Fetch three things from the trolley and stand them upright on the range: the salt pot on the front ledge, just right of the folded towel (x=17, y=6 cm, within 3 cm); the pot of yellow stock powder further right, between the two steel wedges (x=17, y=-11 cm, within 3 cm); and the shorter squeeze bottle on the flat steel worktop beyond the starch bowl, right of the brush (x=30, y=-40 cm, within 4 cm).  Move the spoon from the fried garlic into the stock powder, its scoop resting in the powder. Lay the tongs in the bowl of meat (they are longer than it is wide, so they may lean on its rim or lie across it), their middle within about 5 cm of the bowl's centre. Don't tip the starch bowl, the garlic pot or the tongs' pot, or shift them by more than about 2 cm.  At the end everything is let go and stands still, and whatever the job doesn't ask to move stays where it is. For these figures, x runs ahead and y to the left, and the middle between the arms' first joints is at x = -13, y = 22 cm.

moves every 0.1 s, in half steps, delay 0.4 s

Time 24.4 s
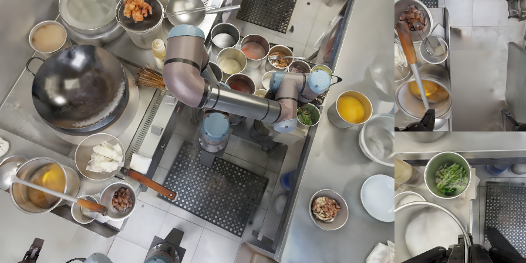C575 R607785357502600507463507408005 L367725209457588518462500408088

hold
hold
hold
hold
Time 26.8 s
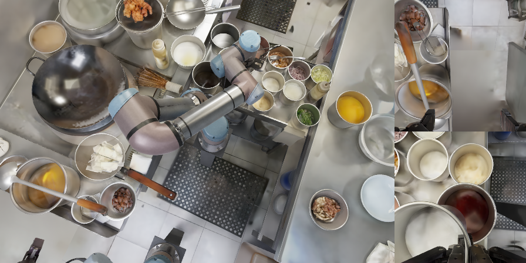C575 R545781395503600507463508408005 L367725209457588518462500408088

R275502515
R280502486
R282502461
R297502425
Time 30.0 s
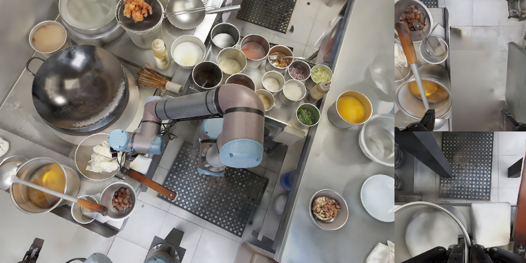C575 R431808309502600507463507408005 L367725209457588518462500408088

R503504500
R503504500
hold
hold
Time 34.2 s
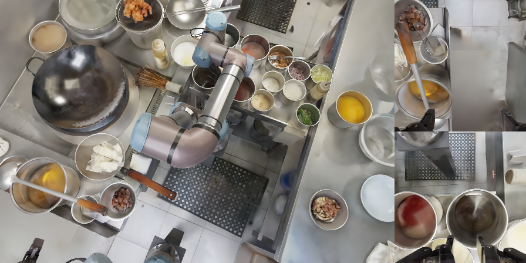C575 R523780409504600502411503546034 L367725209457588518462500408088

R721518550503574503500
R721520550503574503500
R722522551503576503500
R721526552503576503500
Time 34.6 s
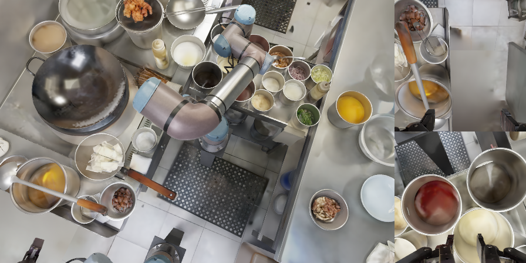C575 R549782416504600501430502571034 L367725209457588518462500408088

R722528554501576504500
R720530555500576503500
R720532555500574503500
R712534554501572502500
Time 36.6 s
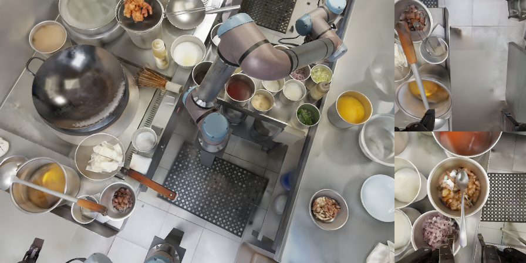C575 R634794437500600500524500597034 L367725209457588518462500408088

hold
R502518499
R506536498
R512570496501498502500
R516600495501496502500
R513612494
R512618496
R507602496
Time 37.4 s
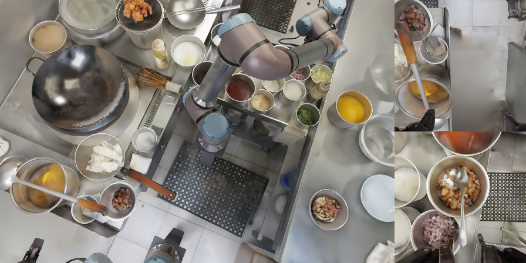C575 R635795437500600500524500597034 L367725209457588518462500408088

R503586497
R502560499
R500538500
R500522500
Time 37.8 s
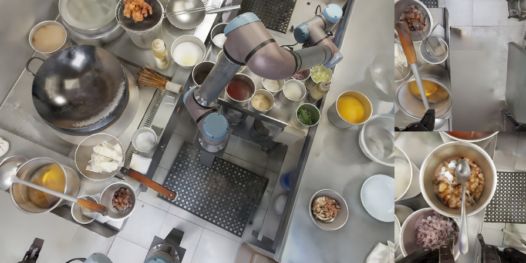C575 R637807436500600500523500597034 L367725209457588518462500408088

R500512500
R497506500
hold
hold
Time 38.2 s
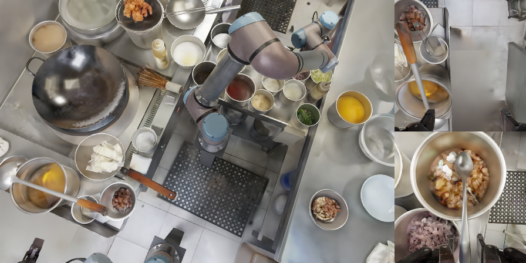C575 R637815436500600500523500597034 L367725209457588518462500408088

hold
hold
hold
hold
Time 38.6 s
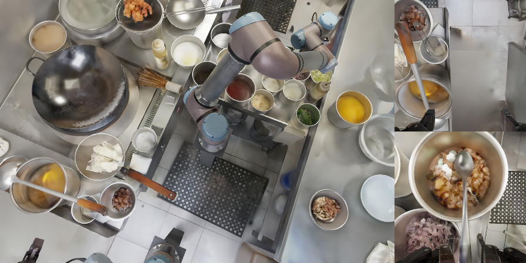C575 R637817436500600500523500597034 L367725209457588518462500408088

R501498502499500498466
R501496502499500498466
R501496502499500498466
hold
R501496502500500500479
R500498500500500500486
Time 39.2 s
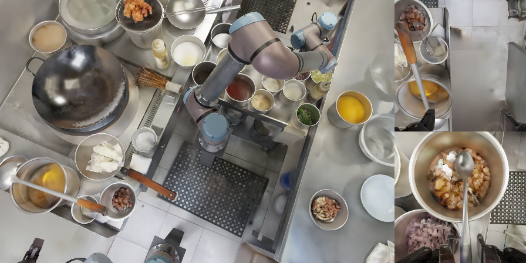C575 R637817436499600500523500597034 L367725209457588518462500408088

R500498500500500500486
R500498500500500500486
R500486500
R502472499
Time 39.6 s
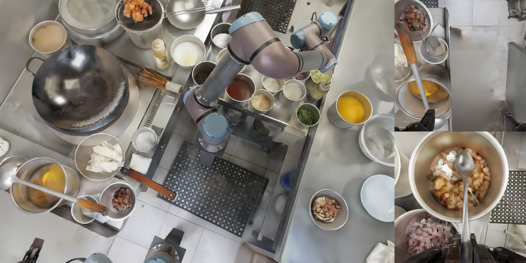C575 R637816436500600500522500597014 L367725209457588518462500408088

R502446499
R502422499
R502410499
R499406498
R499420498
R499434498
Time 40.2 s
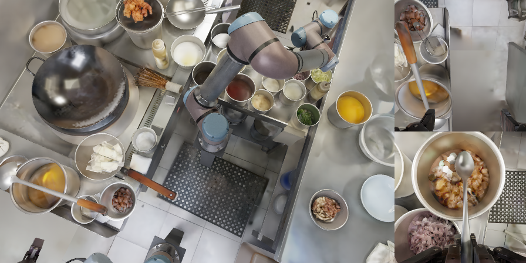C575 R637813436500600500522500597014 L367725209457588518462500408088

R499456498
R502472499
R502486499
R502494499
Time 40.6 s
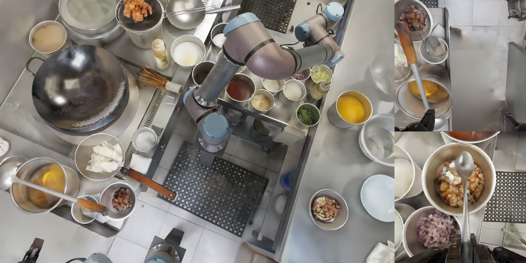C575 R637802436500600500522500597014 L367725209457588518462500408088

hold
hold
hold
hold
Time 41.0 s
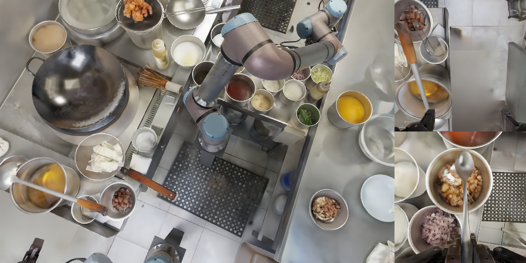C575 R637798436500600500522500597014 L367725209457588518462500408088

R493500482
R485500463500502500490
R468502423500506500490
R453502386500508500490
R437504350500510500490
R426504323500512500490
R417504307500512500490
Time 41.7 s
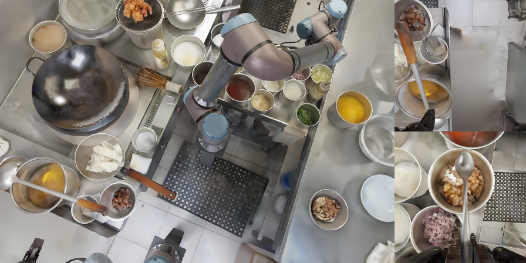C575 R636798434500600500523500597014 L367725209457588518462500408088

R414504296500514500490
R412504293500514500490
R410506292500514500490
R415506304500514500490
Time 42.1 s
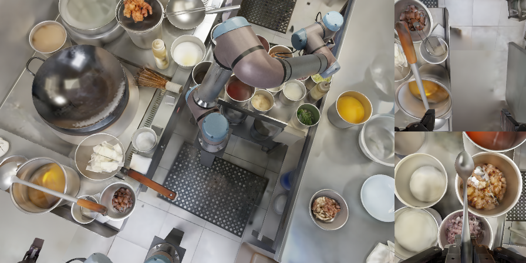C575 R630797418500600500527500596014 L367725209457588518462500408088

R420506313500512500490
R432522344500510500490
R444538371500508500490
R459550412
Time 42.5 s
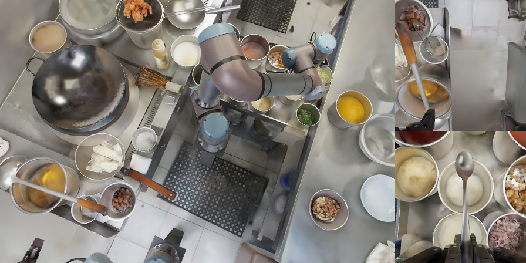C575 R620797393500600500532500595014 L367725209457588518462500408088

R473556445
R483544470
R490532485
R495520494
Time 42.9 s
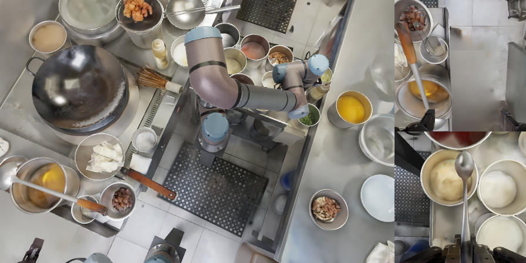C575 R612799373500600500536500593014 L367725209457588518462500408088

R497512497
R499508498
R499504498
R499504498
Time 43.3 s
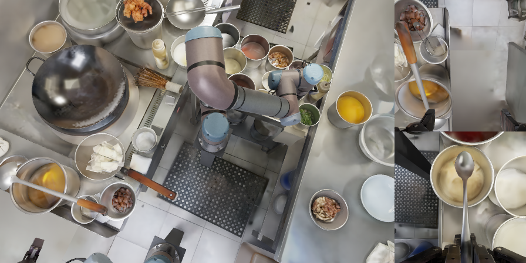C575 R609804368500600500537500593014 L367725209457588518462500408088

hold
hold
hold
hold
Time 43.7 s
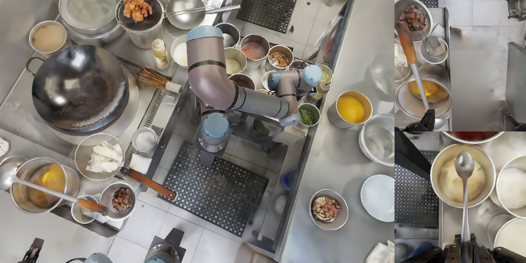C575 R609805368500600500537500593014 L367725209457588518462500408088

hold
R497518500
R493536501
R493554501
R496566501
R496560501
R498552501
R498536501
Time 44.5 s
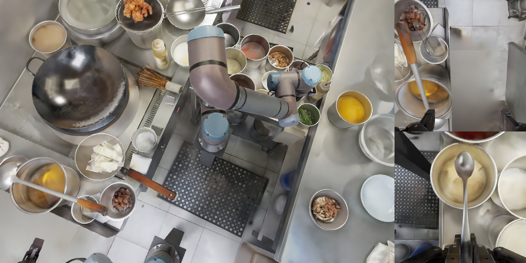C575 R609808367500600500537500593014 L367725209457588518462500408088

R498522501
R498512501
R500506500
hold
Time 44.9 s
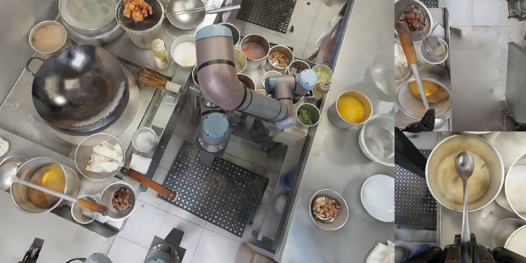C575 R608815367500600500537500593014 L367725209457588518462500408088

hold
hold
hold
R500498500500500500522
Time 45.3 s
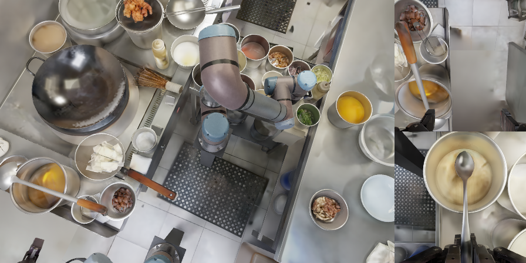C575 R608817367500600500537500593014 L367725209457588518462500408088

R500496500500500500522
R500492500500500500522
R500490500500500500522
R501478502500500500514
R501466502
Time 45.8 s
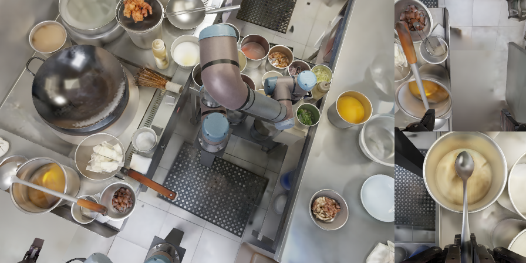C575 R608817367500600500537500593014 L367725209457588518462500408088

R497440500
R492418499
R462420495503500497500
R436432491506500498500
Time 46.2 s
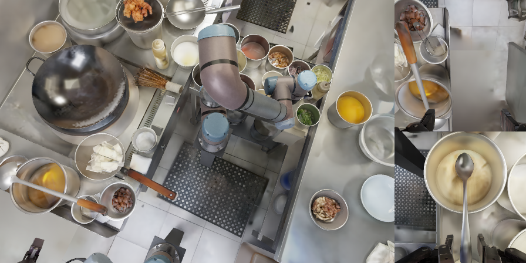C575 R608816367500600500537500593036 L367725209457588518462500408088

R398454485509500495500
R366476481510500497500
R360490480510500497500
R363498480510500497500
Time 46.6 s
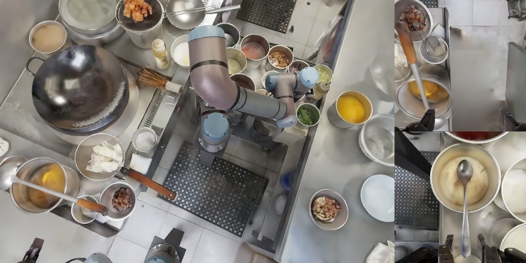C575 R606808367500600500537500593036 L367725209457588518462500408088

R386502484507500496500
R407504488507500496500
R438504491
R462504495
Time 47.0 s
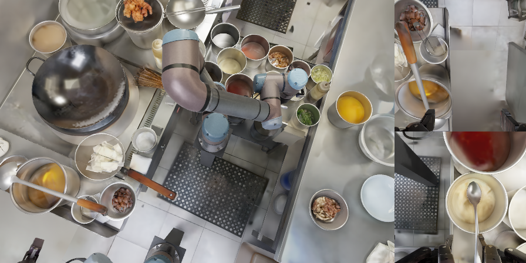C575 R592804365501600504537496593036 L367725209457588518462500408088

R480502498
R489500499
R494500499
hold
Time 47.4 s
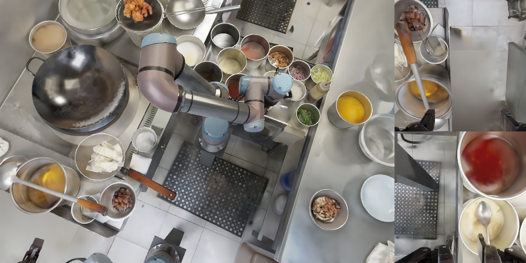C575 R581804363503600507537493593036 L367725209457588518462500408088

hold
hold
hold
hold
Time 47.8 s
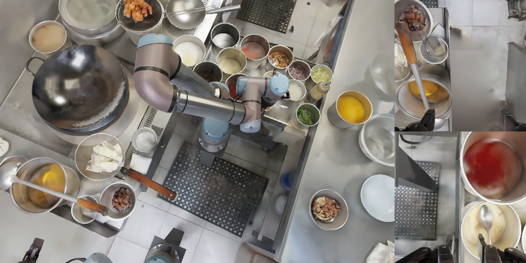C575 R579804363503600508537492592036 L367725209457588518462500408088

hold
R501518502
R503534503
R504564505
R502588506
R502600506
R501606507
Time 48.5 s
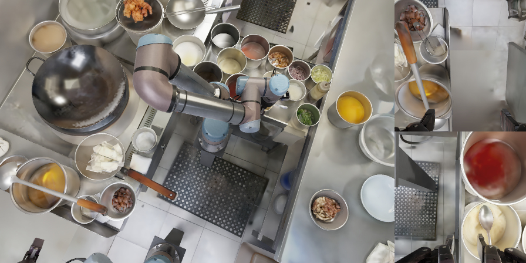C575 R579805363503600508537492592036 L367725209457588518462500408088

R501594507
R499580506
R498554504
R500534503
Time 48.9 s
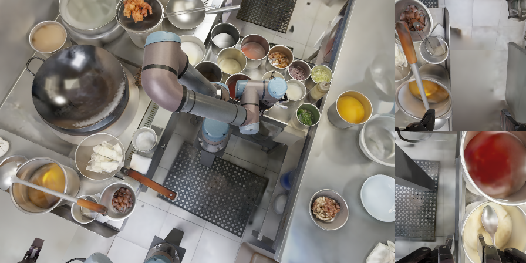C575 R579814364503600508537492592036 L367725209457588518462500408088

R498518501
R498508501
R498504501
hold
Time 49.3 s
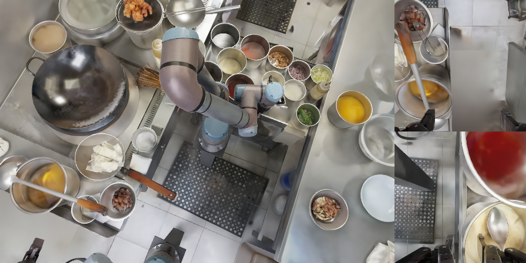C575 R579824364503600508537492592036 L367725209457588518462500408088

hold
hold
hold
R500500500500500500464
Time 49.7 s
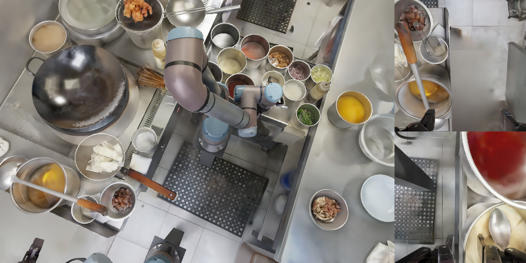C575 R579825364503600508537492592036 L367725209457588518462500408088

R502498499500500500464
R502498499500500500464
hold
R502498499500500500477
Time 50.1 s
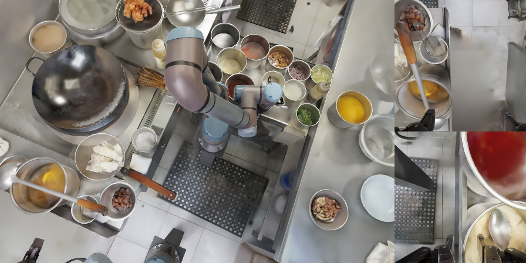C575 R579825365503600508537492592036 L367725209457588518462500408088

R502498499500500500491
R503498500500500500494
R503498500500500500494
R504494499500500500494
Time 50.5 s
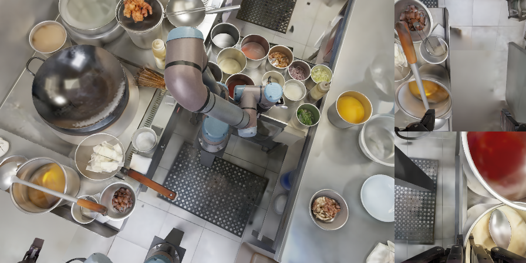C575 R579825364503600508537492592007 L367725209457588518462500408088

R507490499
R513480497
R516472495
R517456496
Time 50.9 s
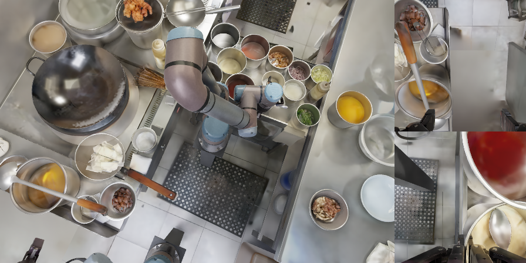C575 R579825364503600508537492592006 L367725209457588518462500408088

R515440496
R510410500
R507384502
R504354505
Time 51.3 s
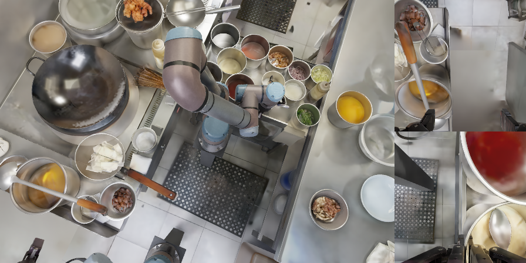C575 R581823364503600508537492592006 L367725209457588518462500408088

R504332507
R501332507
R499340508
R498370507
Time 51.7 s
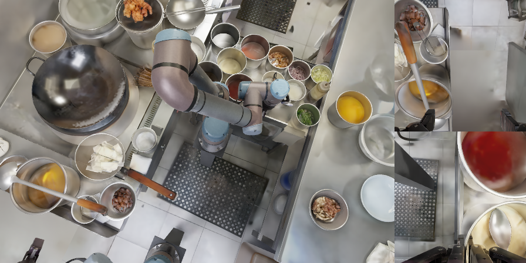C575 R582813364503600508537492592006 L367725209457588518462500408088

R498396507
R498432504
R498458504
R498478501
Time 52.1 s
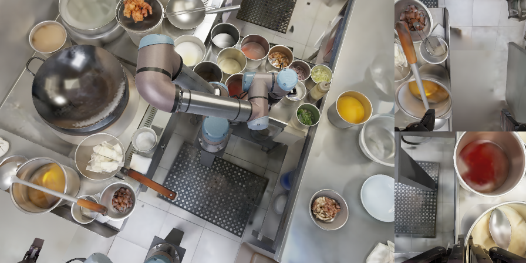C575 R583794364503600508537492592006 L367725209457588518462500408088

R498490501
R498496501
hold
hold
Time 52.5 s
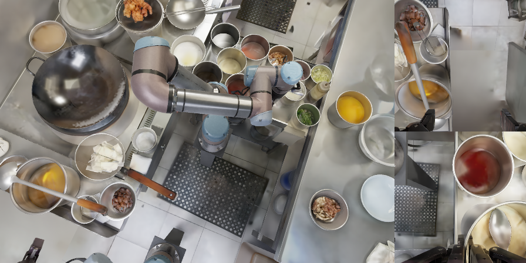C575 R583784365503600508537492592006 L367725209457588518462500408088

hold
hold
R487500513
R472500526
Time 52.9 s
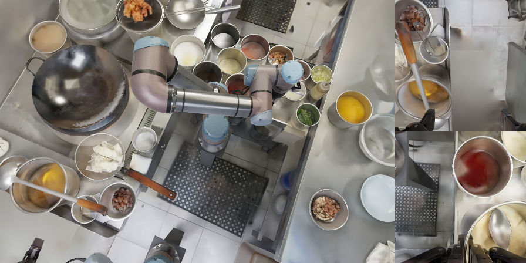C575 R583783365503600508537492592006 L367725209457588518462500408088

R439498555
R410498579
R377498603
R353498617
R333498621
R321496620
R310498611
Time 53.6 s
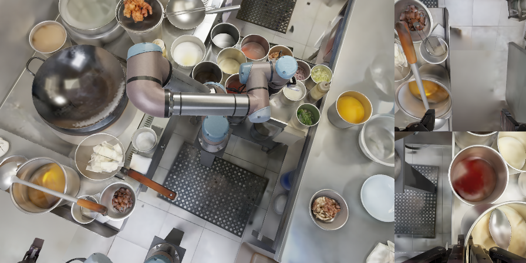C575 R577782371503600508537492592006 L367725209457588518462500408088

R303498604
R296498592
R290498581
R286498566
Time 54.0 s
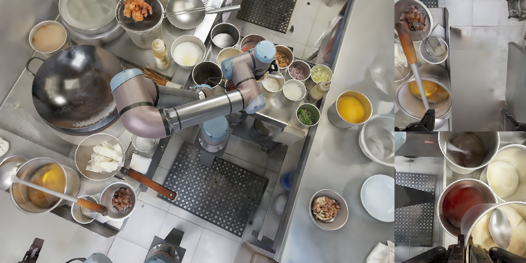C575 R558782386503600508537492592006 L367725209457588518462500408088

R282498556
R279500539
R277500524
R279502497
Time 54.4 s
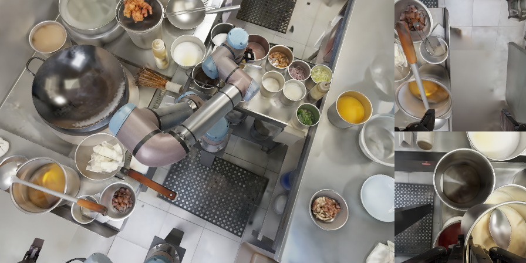C575 R534782398503600508537492592006 L367725209457588518462500408088

R281502475
R292502438
R302504409
R322504377
